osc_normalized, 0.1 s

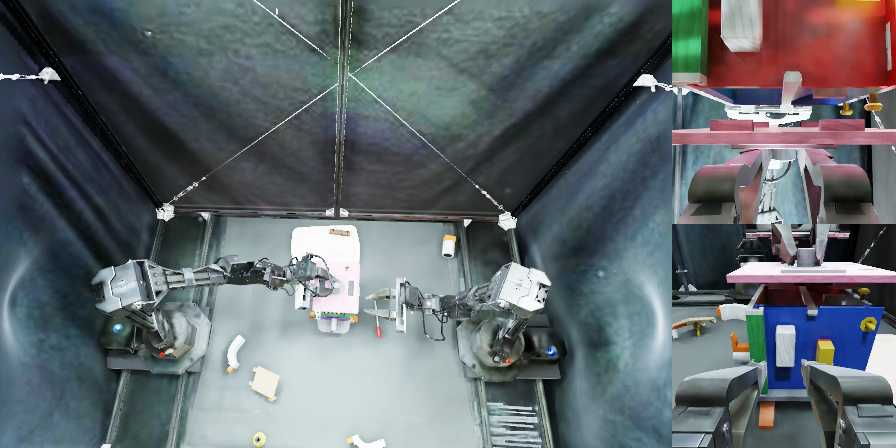R 93 -97 112, 5 98 -18, 100 -5 0, 28. L 121 -1 190, -3 -93 -36, 100 -3 0, 18. Camera -212 12 1254, 44 -1 -90, 2 -100 2

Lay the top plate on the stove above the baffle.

[0.000, 0.000, 0.000, 0.000, 0.000, 0.000, 0.15, 0.000, 0.000, -0.002, 0.000, 0.000, 0.000, 1.00]
